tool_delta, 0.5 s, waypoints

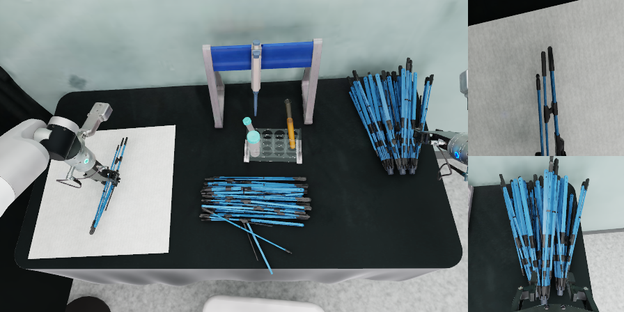R 398 694 366, 4 77 64, 100 2 -9, 40. L -430 816 319, 0 100 0, 99 0 -17, 25. Camera 876, -8 90 42, 100 9 0

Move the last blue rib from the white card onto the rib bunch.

R500500500500500500499 L504537468500501500475
